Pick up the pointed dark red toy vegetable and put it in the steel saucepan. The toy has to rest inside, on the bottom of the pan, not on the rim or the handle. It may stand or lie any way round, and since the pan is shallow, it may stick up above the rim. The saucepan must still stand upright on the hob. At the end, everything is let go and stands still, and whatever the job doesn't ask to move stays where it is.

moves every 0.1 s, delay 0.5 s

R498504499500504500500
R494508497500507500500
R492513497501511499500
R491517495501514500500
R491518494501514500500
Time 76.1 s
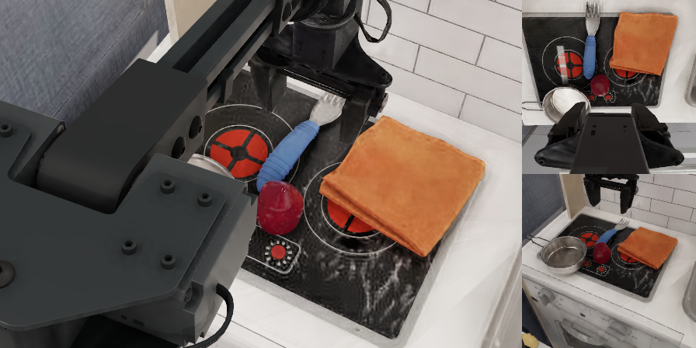C557 R509618337499600494412502548056

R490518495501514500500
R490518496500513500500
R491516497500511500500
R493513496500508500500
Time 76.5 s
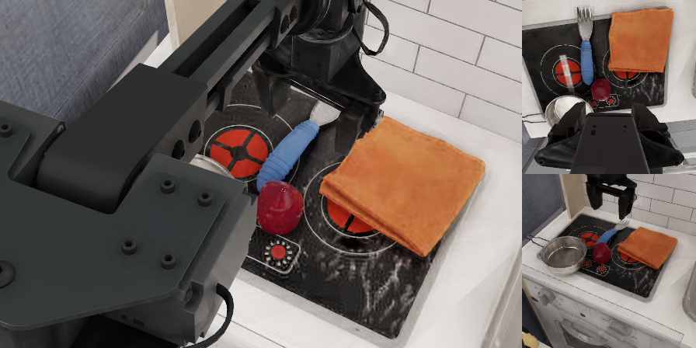C557 R509622336500600497422502563056

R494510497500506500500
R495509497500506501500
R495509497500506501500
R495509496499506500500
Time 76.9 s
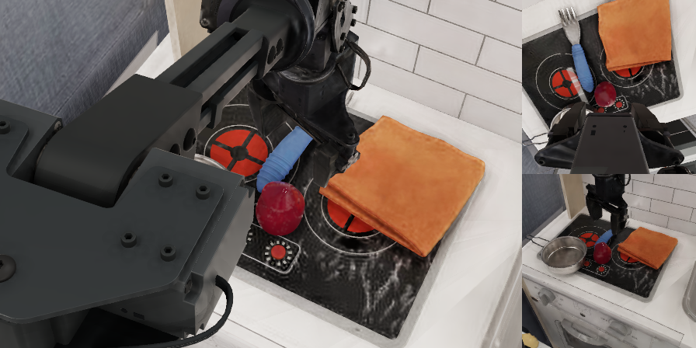C557 R507629336500600500437500578056

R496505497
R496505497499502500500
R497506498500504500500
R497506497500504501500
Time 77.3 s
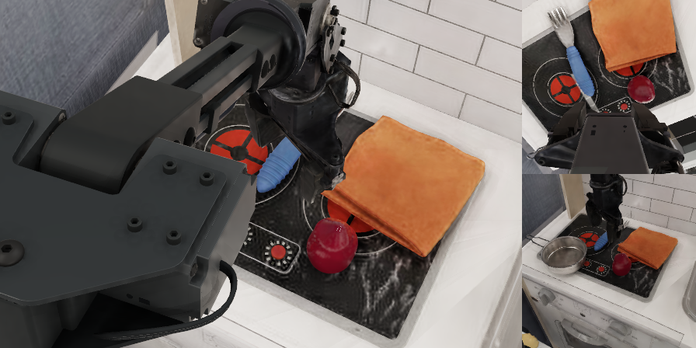C557 R506633336501600501445499583056

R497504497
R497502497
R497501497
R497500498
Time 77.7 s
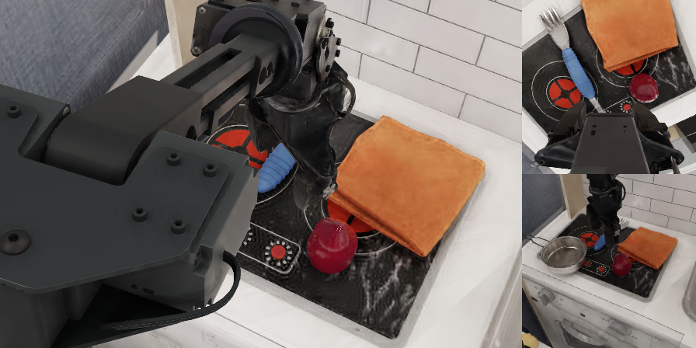C557 R505635336501600502451499587056

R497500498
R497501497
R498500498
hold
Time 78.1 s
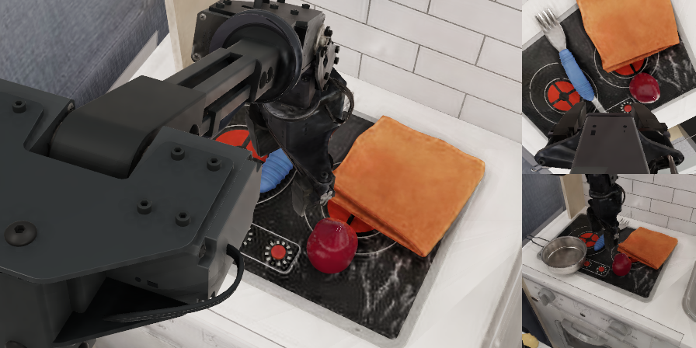C557 R505636335501600501452499588056

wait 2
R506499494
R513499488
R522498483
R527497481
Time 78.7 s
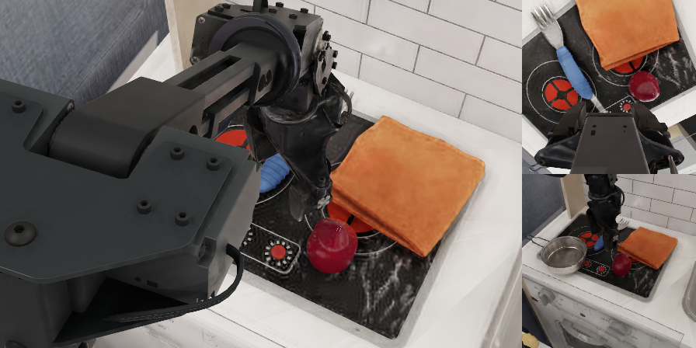C557 R505637335500600501452499588056

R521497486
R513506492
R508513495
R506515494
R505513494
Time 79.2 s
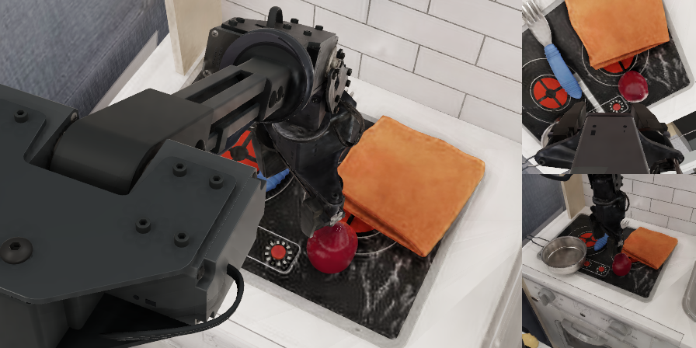C557 R509637329499600499450500587056

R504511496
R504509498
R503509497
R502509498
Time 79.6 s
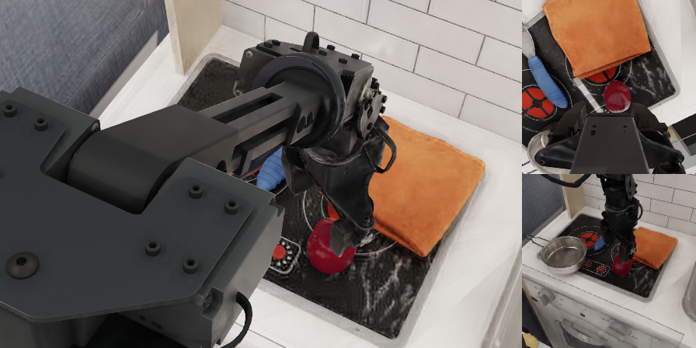C557 R512639328501600502451499587056

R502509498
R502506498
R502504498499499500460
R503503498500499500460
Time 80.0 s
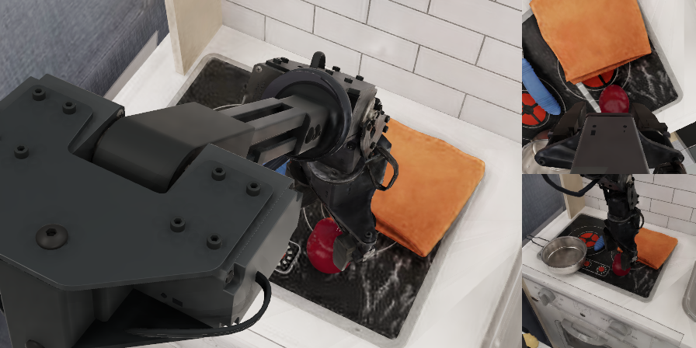C557 R513643327501600502451499587056

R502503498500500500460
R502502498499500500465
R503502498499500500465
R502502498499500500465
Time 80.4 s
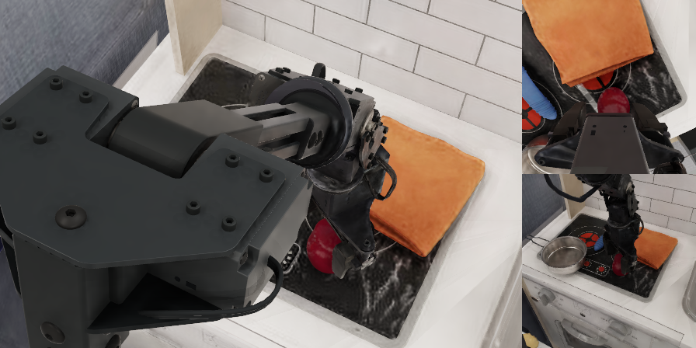C557 R513645327500600501451499587042

R502502498
R502502498
R502501499
R501501499
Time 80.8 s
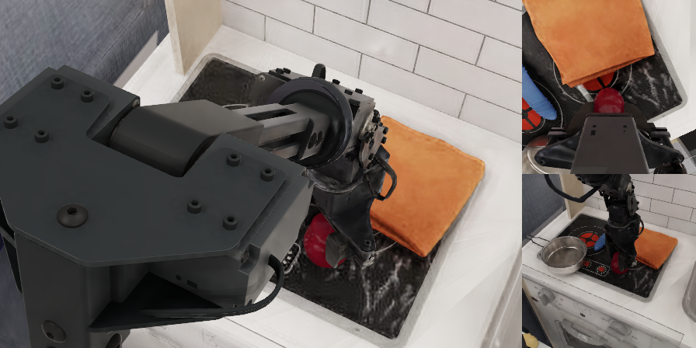C557 R513645327501600502451499587036

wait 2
R497489500
R494478501
R480470505
R468465512503500498490
R461473514504497498490
R458482514503496499490
R465488510502496499490
R470491509502496499490
R474494508502498499490
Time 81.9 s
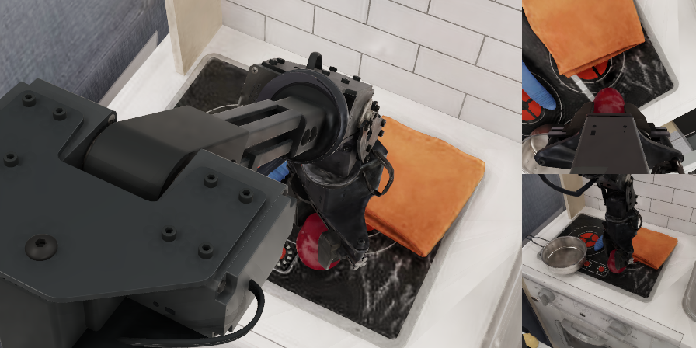C557 R508639326498600498456501590036

R476495507502497500490
R480495506502497500490
R484496505
R487497505
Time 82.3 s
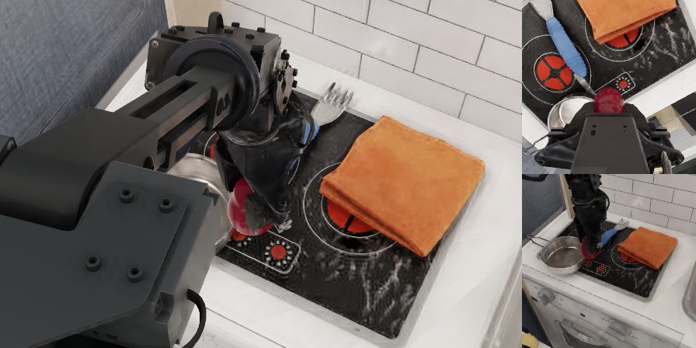C557 R496635330499600499454500589036

R488498504
R488498504
R489498504
R489499504
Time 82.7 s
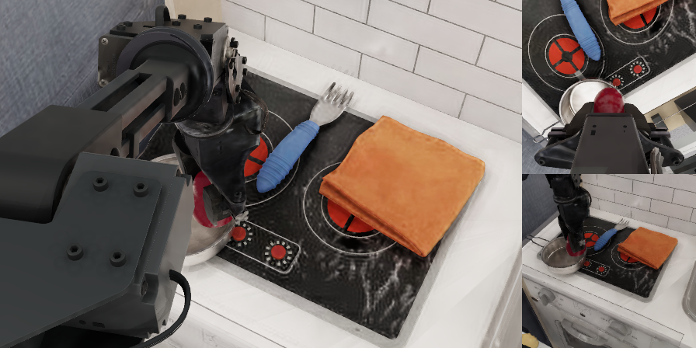C557 R489635331499600499453500588036

R489499504
R492498503
R494497503
R496497503
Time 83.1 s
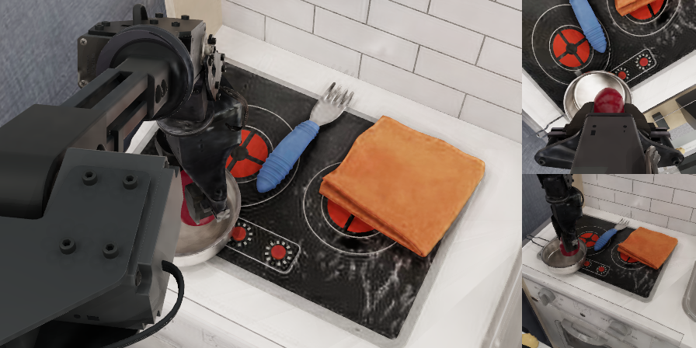C557 R486636332499600499453500588036

R496496504
R496496503
R496496503
R497496502
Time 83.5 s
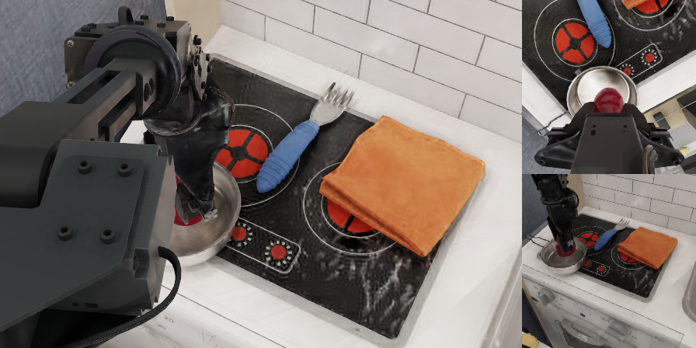C557 R485636332499600499453500588036

R498498501
hold
R499498501
hold
hold
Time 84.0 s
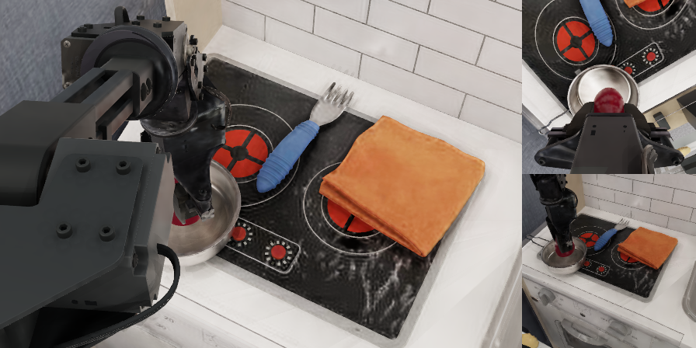C557 R484636332499600499452500588036

hold
R501511500
R500522500
R500523500
R500524496497500500490
R500516497
R500511496
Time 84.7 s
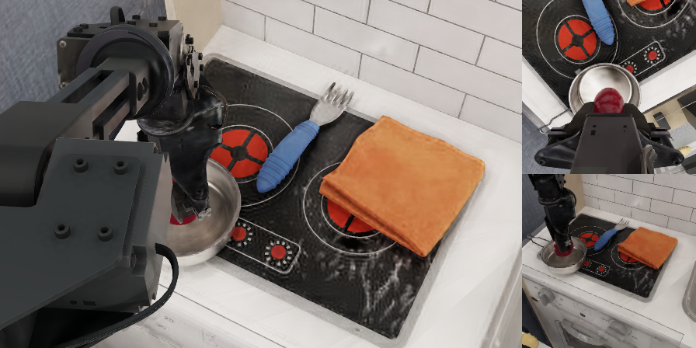C557 R484637334500600503452497588036

R500507497498500500514
R500504497498500500510
R500503498499500500507
R500503498
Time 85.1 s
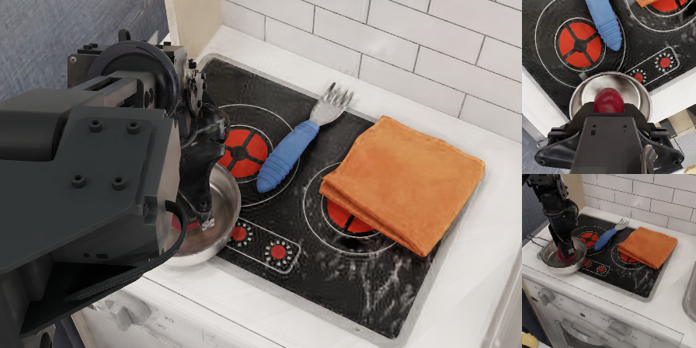C557 R484644334500600502452498588036

R500503498
R500502498
R500490498
R500478498
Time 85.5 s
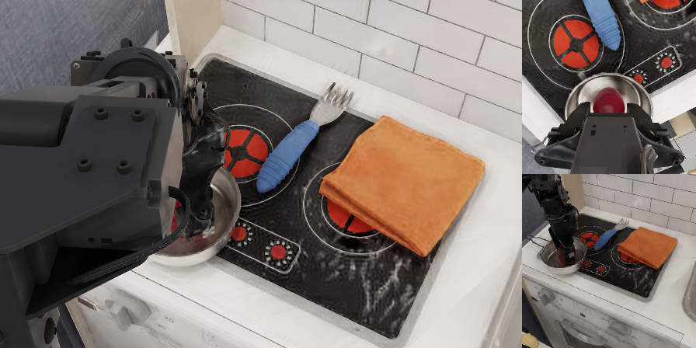C557 R484645334500600502452498588046

R500463501500500500511
R500452503502500500511
R501468505503500500506
R501487504503500500500
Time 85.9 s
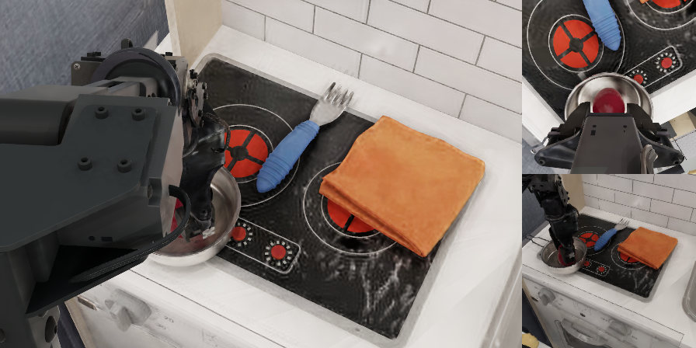C557 R484645333499600501452499588045

R501497502
R501497501
R501497501
R501498501
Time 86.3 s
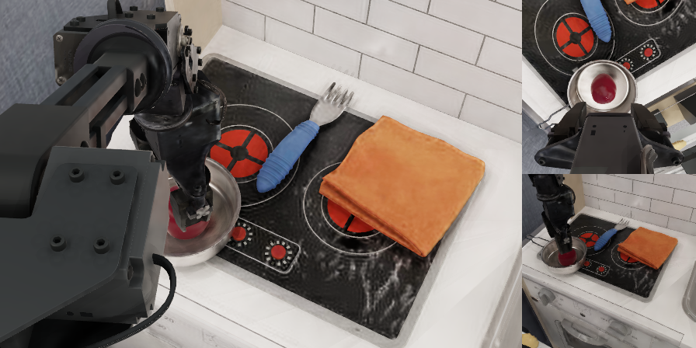C557 R484631333499600500452500588055

R501498502
hold
hold
hold
hold
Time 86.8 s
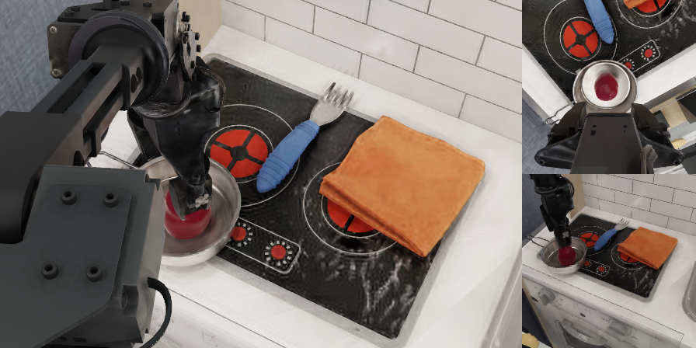C557 R484631333499600500452500588055

hold
hold
hold
hold
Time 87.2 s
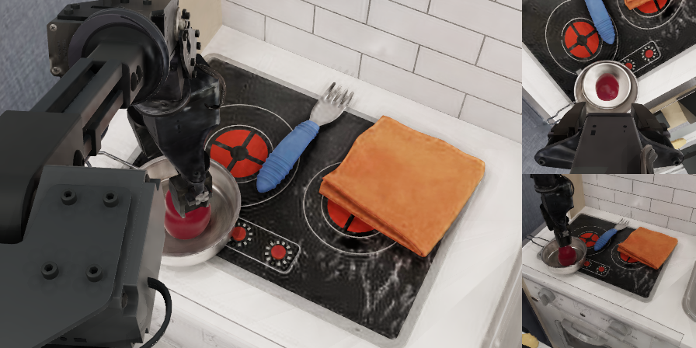C557 R484631333499600500452500588055

hold
hold
hold
hold
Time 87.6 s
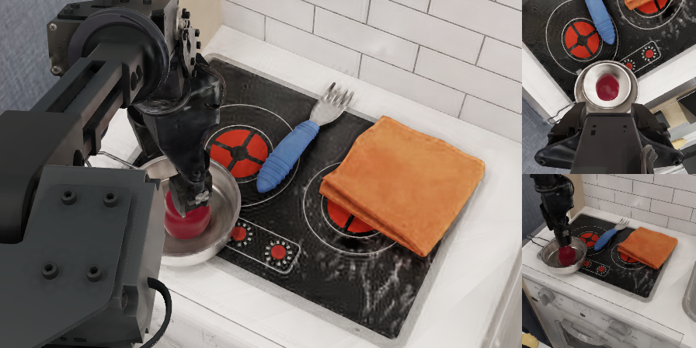C557 R484631333499600500452500588055

hold
hold
hold
hold
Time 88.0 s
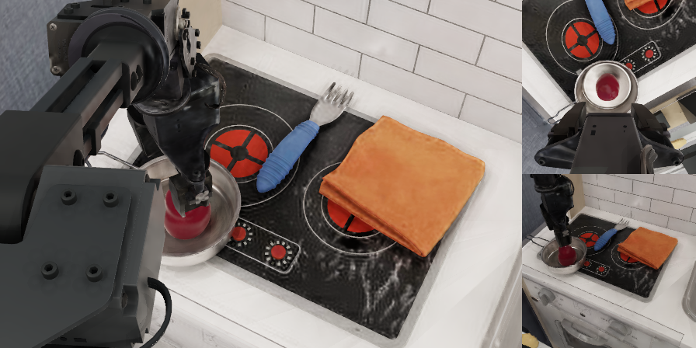C557 R484631333499600500452500588055

done
